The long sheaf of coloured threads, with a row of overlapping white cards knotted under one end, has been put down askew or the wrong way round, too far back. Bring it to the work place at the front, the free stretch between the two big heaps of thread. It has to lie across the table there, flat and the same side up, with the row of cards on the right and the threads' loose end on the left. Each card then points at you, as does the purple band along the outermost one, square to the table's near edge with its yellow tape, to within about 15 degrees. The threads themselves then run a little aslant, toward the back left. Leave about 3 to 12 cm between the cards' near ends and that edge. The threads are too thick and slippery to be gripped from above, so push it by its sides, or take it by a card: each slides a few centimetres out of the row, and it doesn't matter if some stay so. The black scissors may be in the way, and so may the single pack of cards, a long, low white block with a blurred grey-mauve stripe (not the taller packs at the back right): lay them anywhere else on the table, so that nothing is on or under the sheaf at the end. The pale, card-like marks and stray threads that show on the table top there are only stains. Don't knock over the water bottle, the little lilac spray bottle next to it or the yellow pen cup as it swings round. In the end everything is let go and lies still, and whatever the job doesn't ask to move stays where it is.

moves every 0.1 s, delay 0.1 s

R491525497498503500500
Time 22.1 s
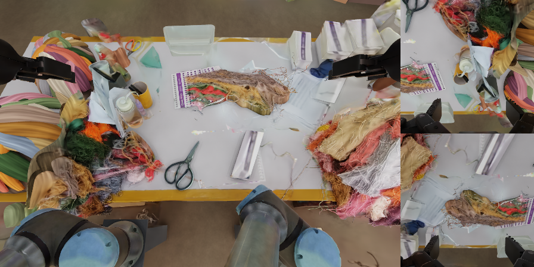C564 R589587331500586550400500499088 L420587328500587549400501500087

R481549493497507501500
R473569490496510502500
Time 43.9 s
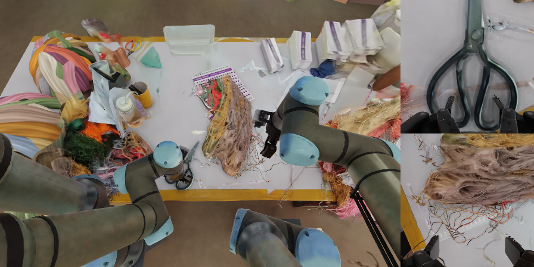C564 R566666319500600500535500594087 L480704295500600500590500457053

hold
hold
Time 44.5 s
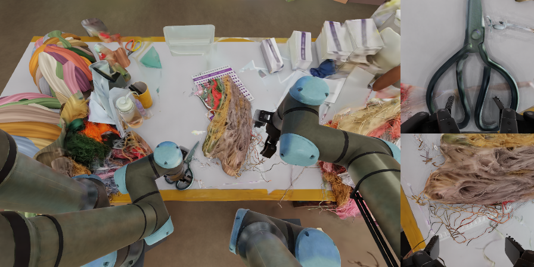C564 R566666319500600500535500594087 L480705295500600500590500457053

hold
L500501500
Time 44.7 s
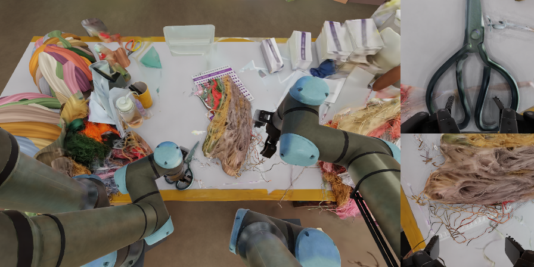C564 R566666319500600500535500594087 L480705295500600500590500457053

hold
hold
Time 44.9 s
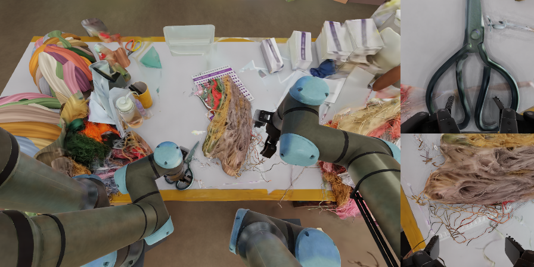C564 R566666319500600500535500594087 L480705295500600500590500457053

hold
hold
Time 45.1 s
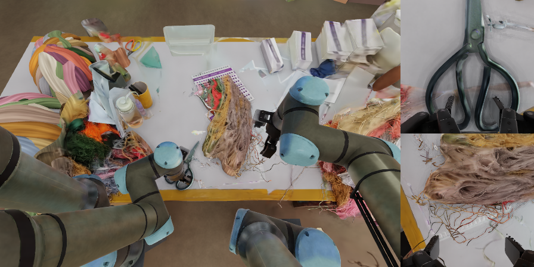C564 R566666320500600500535500594087 L480705295500600500590500457053

L500500500500500499460
L500501500501500499460
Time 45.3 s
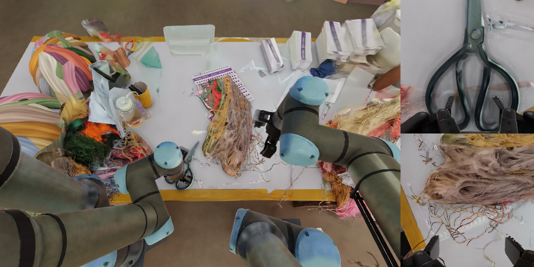C564 R566666320500600500535500594087 L480705295500600500590500457053

L500501500501499500460
L500501499500499500463
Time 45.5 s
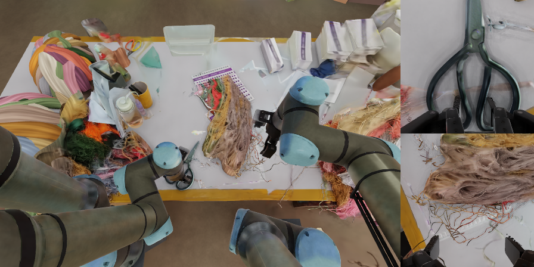C564 R566666320500600500535500594087 L480705295501600500590499457036

L498497499500500501463
L500499500500500500463
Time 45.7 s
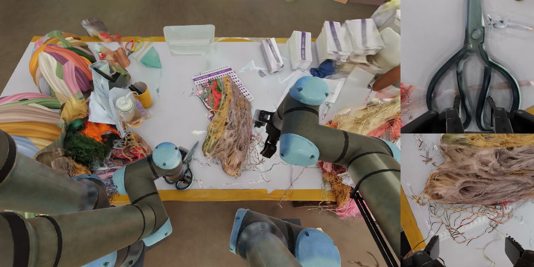C564 R566666320500600500535500594087 L480705295500600500590500457036

L500497500
hold
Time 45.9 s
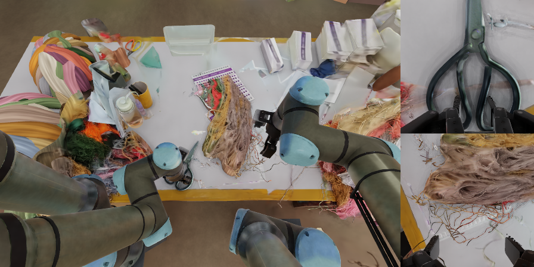C564 R566666320500600500535500594087 L479705294500600500590500457036

hold
hold
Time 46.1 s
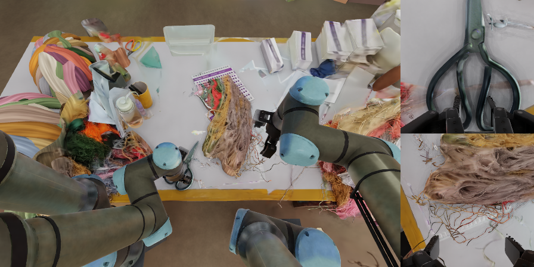C564 R566666320500600500535500594087 L479705295500600500590500457036

R499517499 L501491501
R498534498 L501483501
R497548496 L501468501
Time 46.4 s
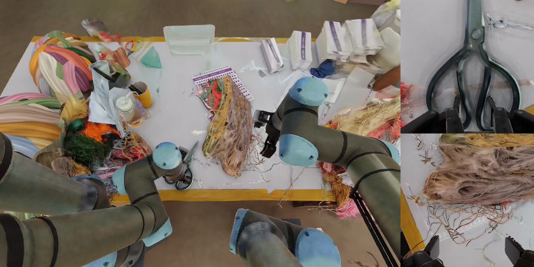C564 R566669320500600501535499594087 L480703295500600500590500457036

R498547497499501501500 L500460500
R498547497 L500452506500498499490
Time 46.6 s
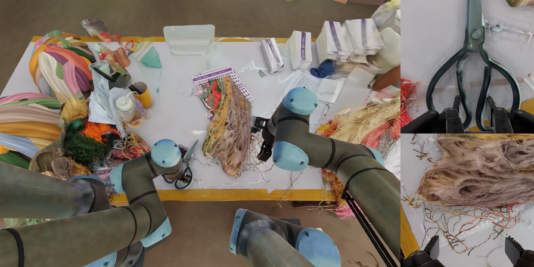C564 R565678319500600500535500594087 L479698295500600500590500457036

R497546497 L499452512500496500490
R498530497 L500469511500496500490
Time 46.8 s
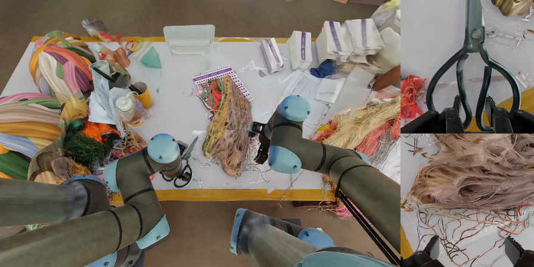C564 R565686319499600500535500594087 L479689296500600500591500458036

R499513498 L500486505
hold
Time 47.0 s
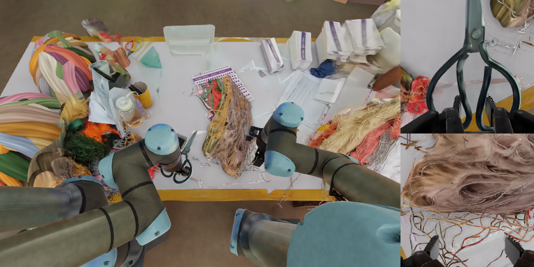C564 R565691319499600500536501593087 L479683298500600500592500460036

hold
R500515498 L497499525500496500490
R500529498500500499500 L495499550500493500490
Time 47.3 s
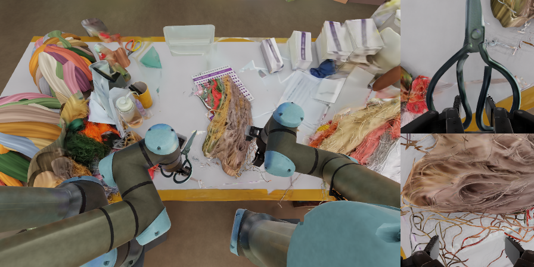C564 R565692318499600500535500593087 L479683298500600500592500461036

R500535498 L493498570500490500490
R500530499 L493499569500490500490
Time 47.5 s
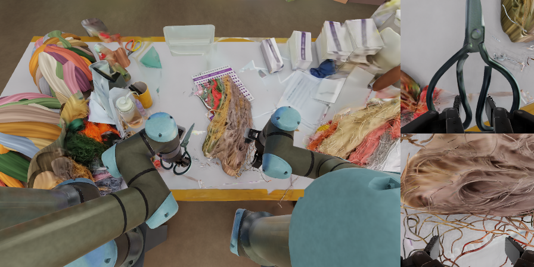C564 R565697318500600500535500593087 L478683309500600500594500465036

R496523501 L493498569500490500490
R492519502 L493499569500490500490
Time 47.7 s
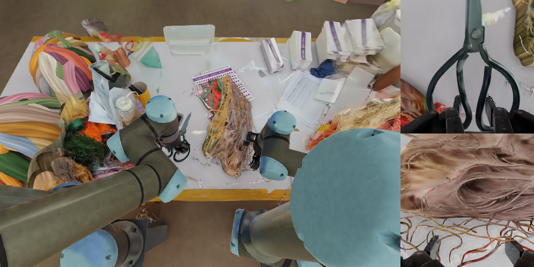C564 R565703318500600500535500593087 L477683321500600500596500472036

R488510504 L493499569500491500490
R486504506 L493499569500491500490
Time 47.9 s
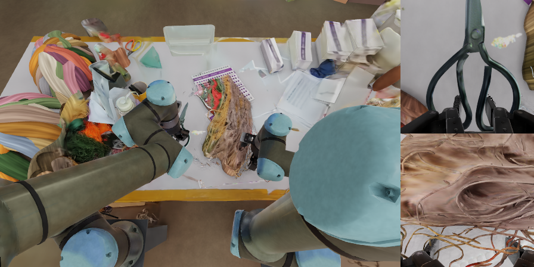C564 R563706318500600499535500593087 L476682334500600500597500477036

R483500505501502500500 L493500569500493500490
R480501502500504500500 L493500569500495500490
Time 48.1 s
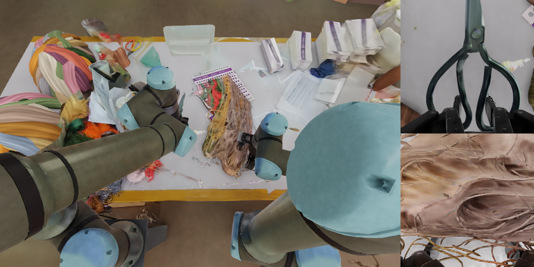C564 R560706319500600500536500593087 L475682346500600500599500483036

R474500501500507500500 L492502568
R469500502500508500500 L493502568500498500490
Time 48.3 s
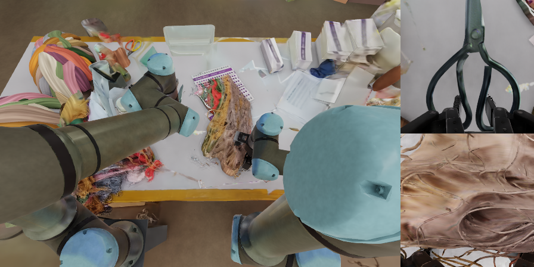C564 R557706320500600500539500592087 L473682359500600500599500486036

R463500504500510500500 L493503568
R459501505500511500500 L493503569
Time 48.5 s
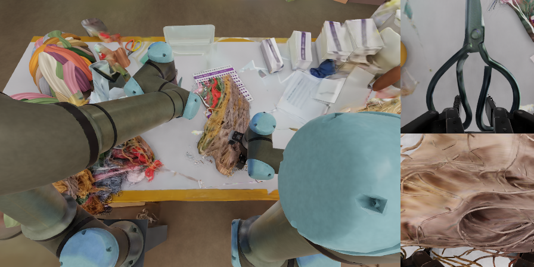C564 R551706320500600500544500590087 L472683371500600500599500487036

R457500506500512500500 L492504569
R457500506500512500500 L493504569
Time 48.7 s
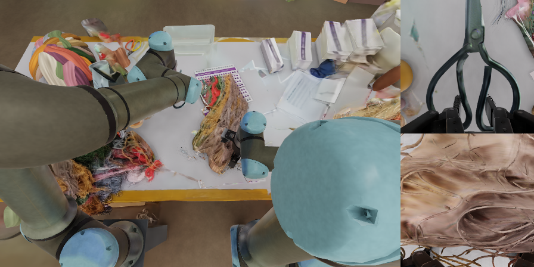C564 R543706321500600500550500587087 L471683384500600500599500487036

R458500508500512500500 L493507565
R457501509500513500500 L494510562
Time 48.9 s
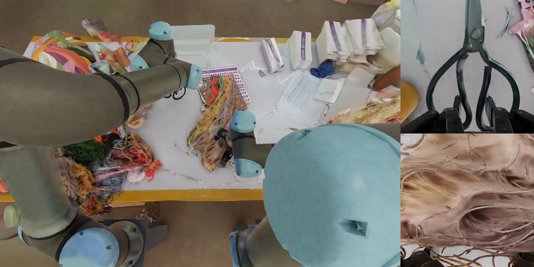C564 R536706322500600500556500583087 L470684396500600500599500487036

R458500511500513500500 L494520549
R458500512500513500500 L496527540
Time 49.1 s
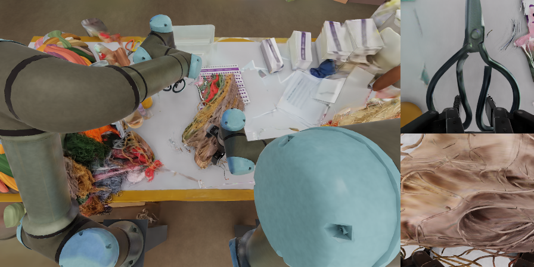C564 R528706323500600500563500578087 L469686407500600500599500487036

R459500513500513500500 L497535520
R459501513500513500500 L499536510
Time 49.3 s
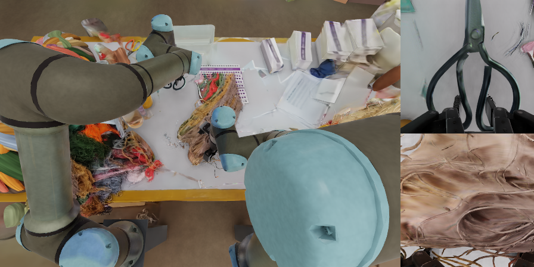C564 R520706326500600500569500572087 L468691414500600500599500487036

R463500512500512500500 L499529500
R467500512500511500500 L499520500
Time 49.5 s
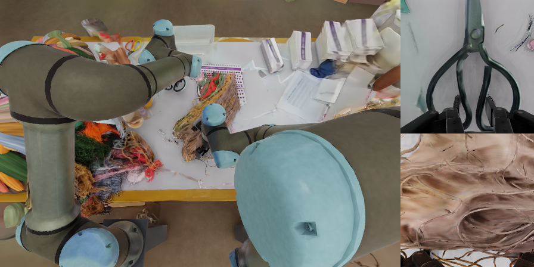C564 R513706328500600500575500566087 L468697415500600500599500487036

R475500510500509500500 L499513500
R479501509500507500500 L499514500
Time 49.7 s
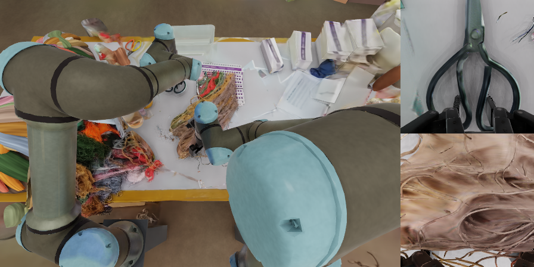C564 R508706330500600500579500561087 L468700415500600500599500487036

R489501504500504500500 L499509499
R494500502 L499505499
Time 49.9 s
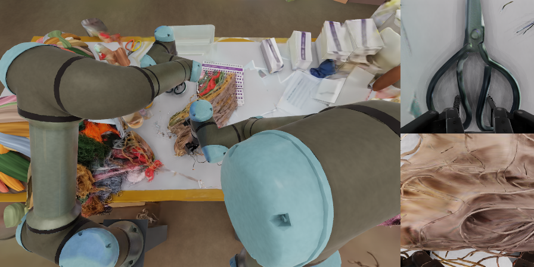C564 R504706331500600500582500558087 L468702415500600500599500487036

hold
hold
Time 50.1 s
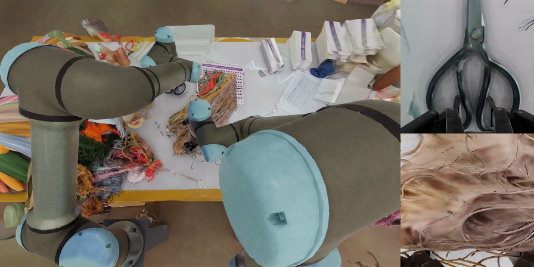C564 R504706331500600500582500557087 L468703415500600500599500487036

hold
hold
R503497496 L500501500500500500518
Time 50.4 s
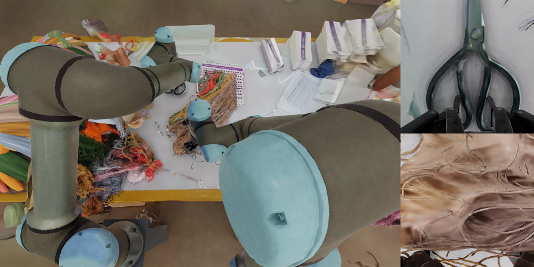C564 R504706331500600499582500557087 L468703415500600500599500487036

R506493491 L500501500500500500518
R507472490 L500485500500500500518
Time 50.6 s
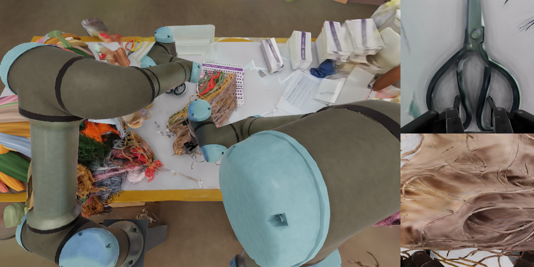C564 R504706331500600500582500557087 L468703415500600500599500487039

R505454494 L500470500500500500512
R514445504 L500456493500499500500
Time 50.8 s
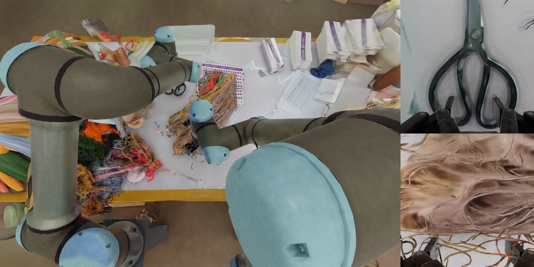C564 R505701329500600499582500557087 L467701415500600500599500487054

R524449512 L499454486500497500500
R537455522501499500500 L499463473500493500500
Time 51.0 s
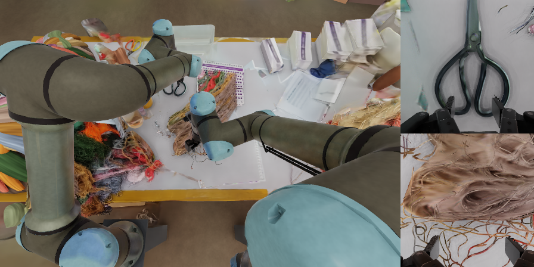C564 R508691329500600499582500557087 L467693413500600500599500488054

R541458526501498500500 L500472466500491500500
R542464535501497500500 L501482456500487500500
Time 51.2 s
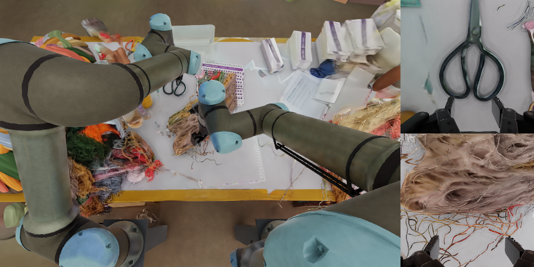C564 R514683333500600500582500558087 L467687408500600500600500492054

R540468540500497500500 L502485450500486500500
R530473548500497500500 L505488441500483500500
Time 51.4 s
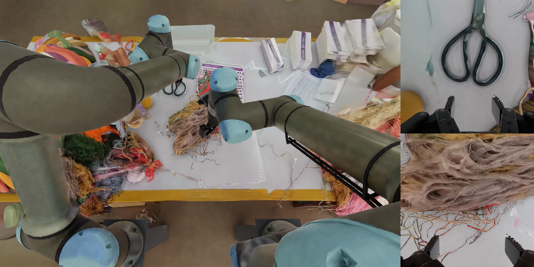C564 R522676339500600500581500559087 L467684400500600500600500500054

R522477552500497500500 L508489436500482500500
R507483557500497500500 L512490430500480500500
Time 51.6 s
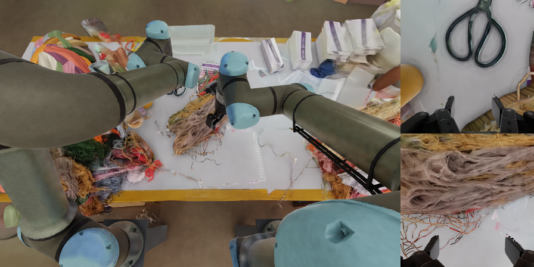C564 R527671348500600500579500561087 L468682389500600500599500511054

R500486559500496500500 L515492427500480500500
R486491560500496500500 L520492426501481500500
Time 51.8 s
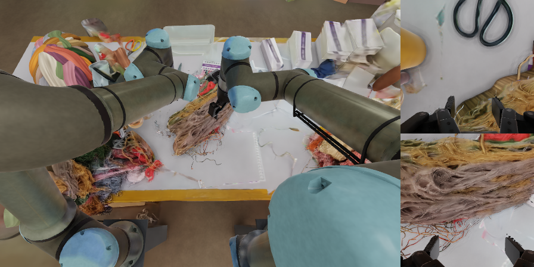C564 R528668359500600500578500562087 L470681377500600499597501524054

R479494560500496500500 L524493426501481500500
R466498557 L531493430500482500500
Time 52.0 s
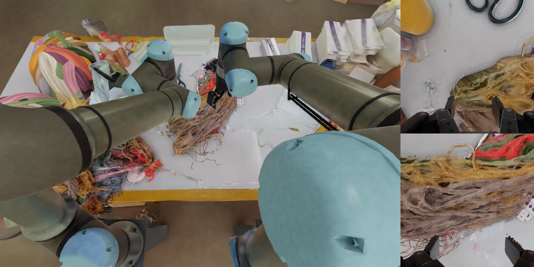C564 R525666370500600500577500564087 L473679363500600500594501535054

R461500554500497500500 L535494433500483499500
R452504547 L542493440500486499500
